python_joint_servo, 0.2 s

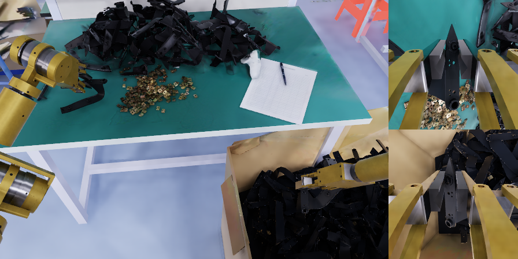R joints -23 40 36 -120 65 98 79, 445 -282 -42, 39 19 -90, -2 -98 -22, 14. L joints 5 77 -50 -43 -27 82 -114, 801 381 78, 63 -2 -77, 77 -7 63, 16. Camera 9 50 739, 65 -2 -76, -4 -100 -1
right.servo_j([-0.393, 0.704, 0.621, -2.097, 1.139, 1.704, 1.376])
right.gripper.move(0.014)
left.servo_j([0.086, 1.343, -0.866, -0.749, -0.477, 1.437, -1.991])
left.gripper.move(0.016)

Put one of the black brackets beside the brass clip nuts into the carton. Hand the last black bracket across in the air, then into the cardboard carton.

right.gripper.move(0.045)
left.gripper.move(0.000)
